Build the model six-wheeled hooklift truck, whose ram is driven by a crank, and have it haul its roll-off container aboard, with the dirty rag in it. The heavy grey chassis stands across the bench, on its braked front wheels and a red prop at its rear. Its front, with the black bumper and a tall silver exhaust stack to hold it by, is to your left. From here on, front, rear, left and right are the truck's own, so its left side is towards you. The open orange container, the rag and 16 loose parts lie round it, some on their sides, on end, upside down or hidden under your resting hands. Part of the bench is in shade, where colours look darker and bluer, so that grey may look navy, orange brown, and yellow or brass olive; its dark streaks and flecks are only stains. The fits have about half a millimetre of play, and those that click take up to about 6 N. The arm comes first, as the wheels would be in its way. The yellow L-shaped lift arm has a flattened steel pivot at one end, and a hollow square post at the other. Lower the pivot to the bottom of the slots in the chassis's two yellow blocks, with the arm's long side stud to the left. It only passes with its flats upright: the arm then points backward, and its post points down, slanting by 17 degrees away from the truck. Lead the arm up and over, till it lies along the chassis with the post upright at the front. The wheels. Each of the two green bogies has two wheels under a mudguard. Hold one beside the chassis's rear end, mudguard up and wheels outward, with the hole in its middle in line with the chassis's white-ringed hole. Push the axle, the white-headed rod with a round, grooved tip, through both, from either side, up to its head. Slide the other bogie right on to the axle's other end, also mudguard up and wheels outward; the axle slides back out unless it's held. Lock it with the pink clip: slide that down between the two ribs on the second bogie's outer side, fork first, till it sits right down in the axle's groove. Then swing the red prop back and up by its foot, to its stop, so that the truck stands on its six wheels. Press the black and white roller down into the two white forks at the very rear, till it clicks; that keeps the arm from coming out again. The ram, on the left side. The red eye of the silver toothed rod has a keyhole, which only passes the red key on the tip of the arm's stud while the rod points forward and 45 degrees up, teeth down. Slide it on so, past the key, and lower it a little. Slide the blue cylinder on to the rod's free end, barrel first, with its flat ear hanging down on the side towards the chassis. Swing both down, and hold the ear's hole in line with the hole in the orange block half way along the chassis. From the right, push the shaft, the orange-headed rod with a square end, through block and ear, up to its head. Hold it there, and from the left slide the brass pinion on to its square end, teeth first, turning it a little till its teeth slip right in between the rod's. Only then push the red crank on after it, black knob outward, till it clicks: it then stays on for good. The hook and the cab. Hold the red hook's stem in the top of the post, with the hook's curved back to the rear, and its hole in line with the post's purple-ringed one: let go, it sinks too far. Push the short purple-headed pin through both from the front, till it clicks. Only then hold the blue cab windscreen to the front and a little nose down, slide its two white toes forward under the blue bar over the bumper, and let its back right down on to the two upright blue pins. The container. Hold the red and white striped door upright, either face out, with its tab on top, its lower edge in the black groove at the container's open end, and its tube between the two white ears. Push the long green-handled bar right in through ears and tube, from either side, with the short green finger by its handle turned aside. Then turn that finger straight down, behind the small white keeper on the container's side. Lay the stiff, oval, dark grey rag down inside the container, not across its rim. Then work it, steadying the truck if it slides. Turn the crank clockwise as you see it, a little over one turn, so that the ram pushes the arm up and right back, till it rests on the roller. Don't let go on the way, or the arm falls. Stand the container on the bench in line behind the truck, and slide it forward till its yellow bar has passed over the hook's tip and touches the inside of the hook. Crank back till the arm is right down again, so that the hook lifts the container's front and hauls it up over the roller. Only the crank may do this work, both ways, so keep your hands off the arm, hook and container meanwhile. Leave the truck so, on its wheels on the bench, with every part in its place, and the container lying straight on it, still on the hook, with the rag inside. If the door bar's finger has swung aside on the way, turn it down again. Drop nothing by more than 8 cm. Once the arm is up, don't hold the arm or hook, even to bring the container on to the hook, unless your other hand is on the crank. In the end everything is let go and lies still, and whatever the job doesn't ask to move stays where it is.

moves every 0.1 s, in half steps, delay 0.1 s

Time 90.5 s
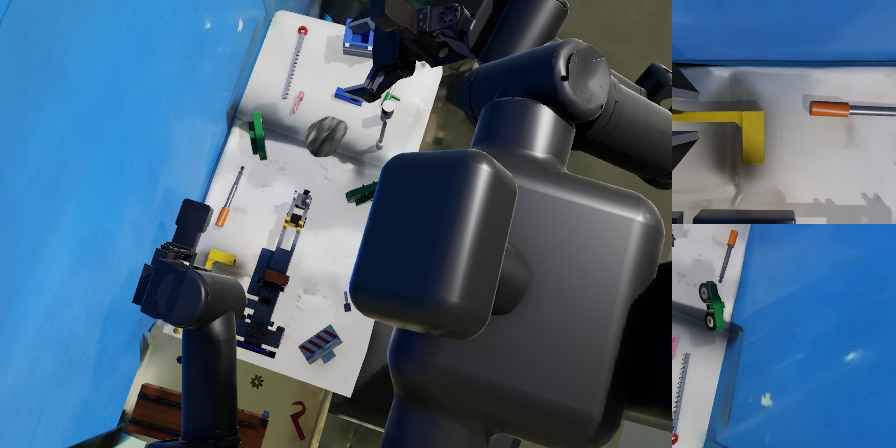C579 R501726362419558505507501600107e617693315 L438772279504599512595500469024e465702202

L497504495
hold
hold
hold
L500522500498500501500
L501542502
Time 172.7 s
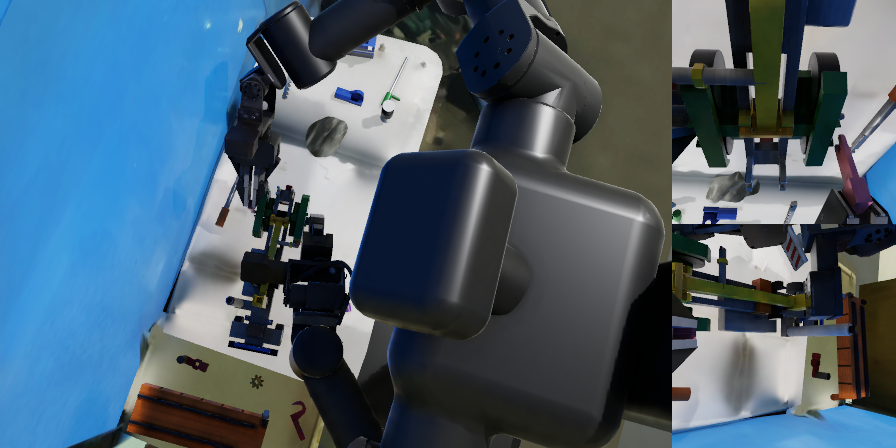C579 R462761311487564424401501517009e543689379 L491778307499569572513429569015e522723191

R500510500
R502508499
R504508498
R504510500
R504510498
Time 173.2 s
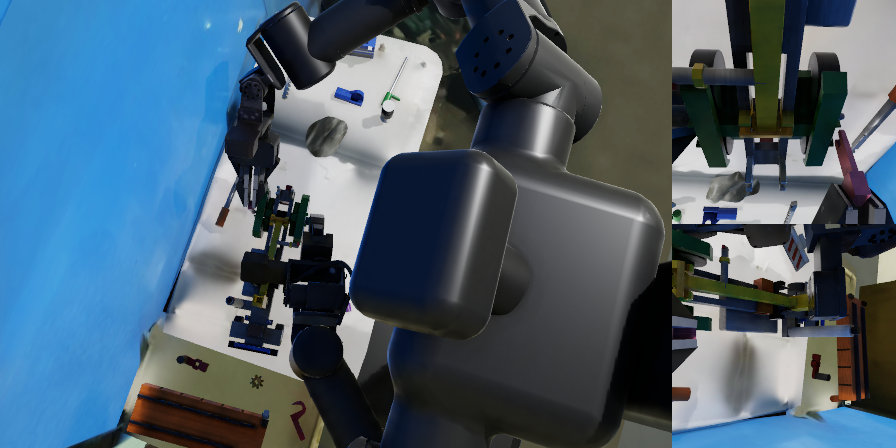C579 R462762311487563424401501517009e542690379 L491778307499569572513429569015e522723191

R502510499
R502510499
R503510501
R502510499
R502512499
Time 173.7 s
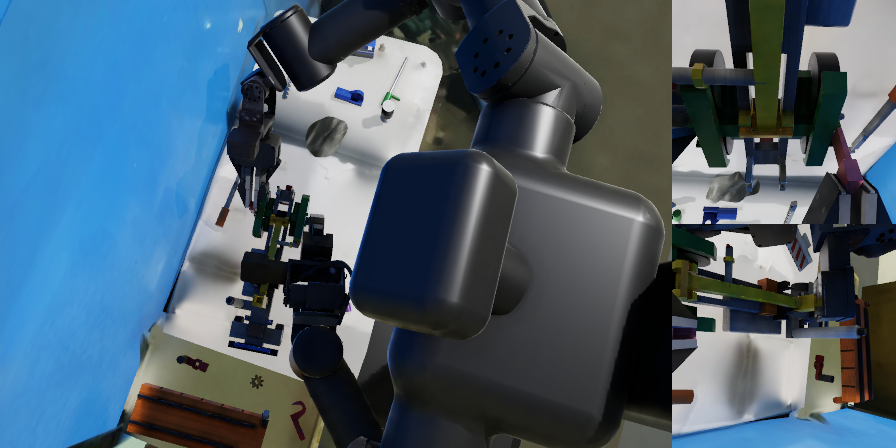C579 R462764312488564424401501517009e542691378 L491778307499569572513429569015e522723191

R502512499
R502512499
R502512499
R502512499
R502512499
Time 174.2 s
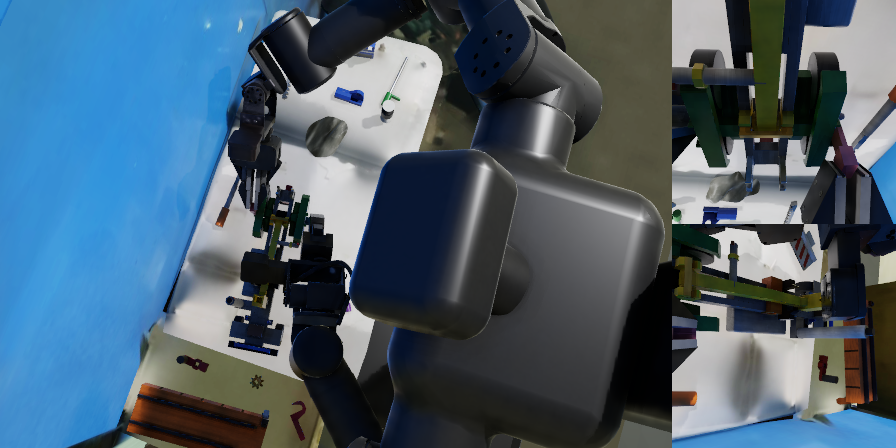C579 R462767311488564424401501517009e542692377 L491778307499569572513429569015e522723191

R502512499
R502512499
R502512499
R502512499
R502512499
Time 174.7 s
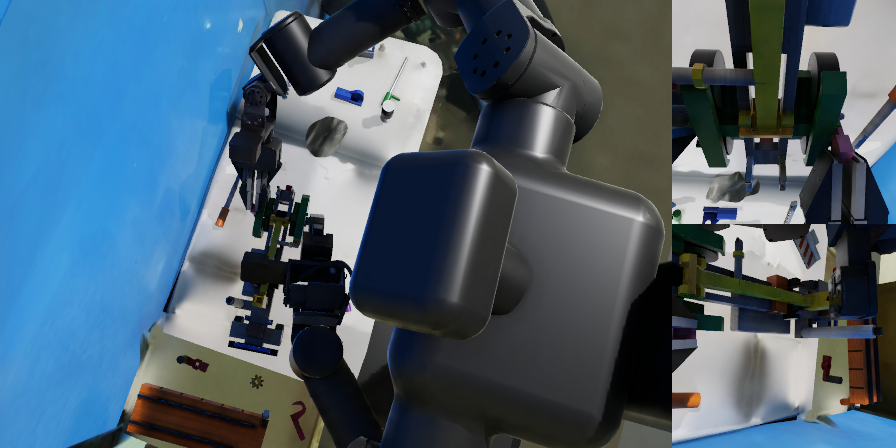C579 R462769311488563423401500516009e541693376 L491778307499569572513429569015e522723191

R500500500
R500500500500500500492
hold
hold
hold
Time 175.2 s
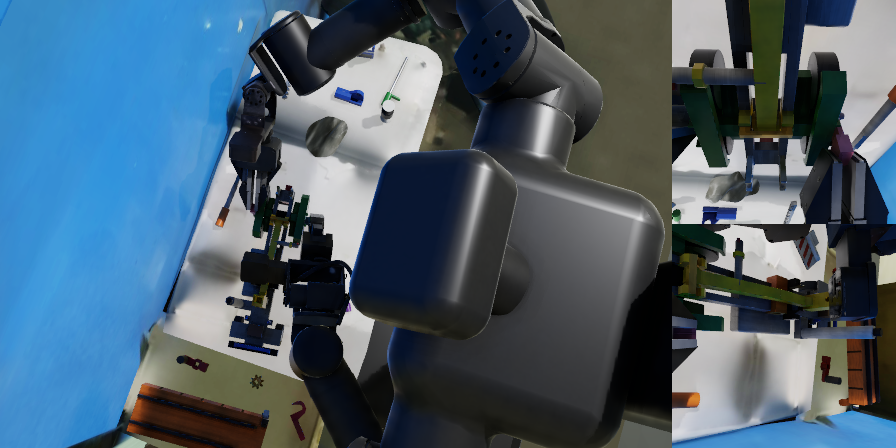C579 R462769311488563423401500516009e541693376 L491778307499569572513429569015e522723191

hold
R500502500500500500514
R500502500500500500514
R500500500500500500511
hold
hold
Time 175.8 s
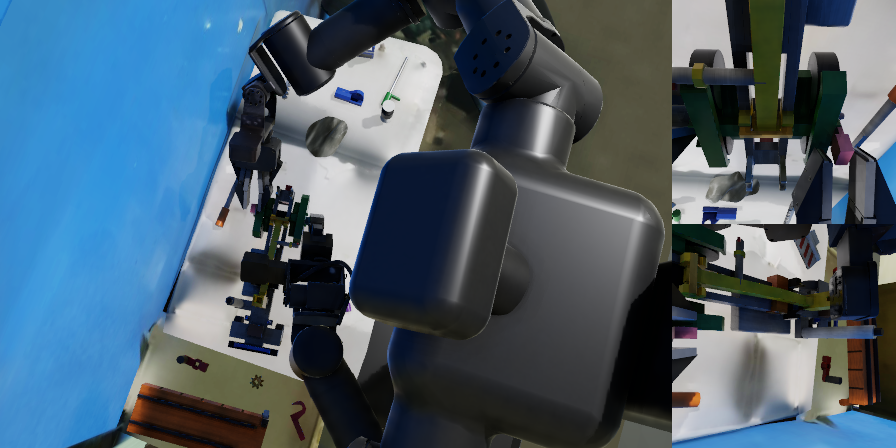C579 R462769312488563423401500516021e541693376 L491778307499569572513429569015e522723191

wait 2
R502496504
R502492510
R502488514
R503484516
R500482515
R500484515
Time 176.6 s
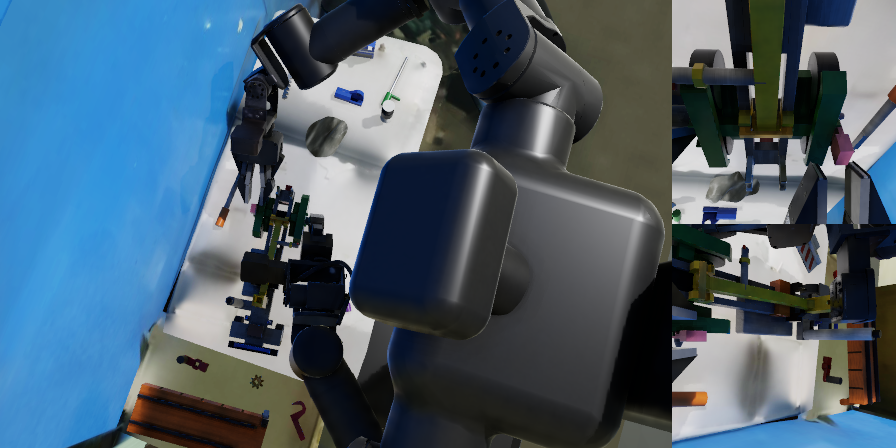C579 R463767315488563424401501516021e542692377 L491778307499569572513429569015e521723190

R499486512 Le488498492
R499490507 L503500497e485498491
R496492502 L505500496500504500490
R498496501 L510500493500506500490
R498496501 L513500494500506500490
